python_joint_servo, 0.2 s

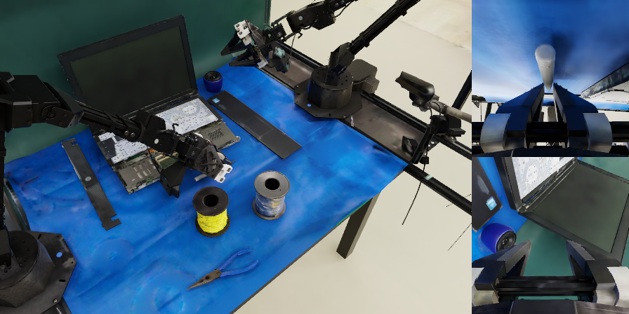R joints -52 -34 68 -79 -20 -36, 198 -233 155, 45 76 -47, 3 51 86, 45. L joints 1 24 24 76 -8 106, -16 -53 17, -12 -68 -72, 99 -10 -7, 5. Camera -537 343 747, 52 -43 -73, -63 -77 0
right.servo_j([-0.915, -0.593, 1.192, -1.381, -0.352, -0.633])
right.gripper.move(0.045)
left.servo_j([0.023, 0.424, 0.419, 1.330, -0.139, 1.846])
left.gripper.move(0.005)

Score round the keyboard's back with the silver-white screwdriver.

left.servo_j([0.035, 0.349, 0.457, 1.339, -0.108, 1.654])
left.gripper.move(0.000)
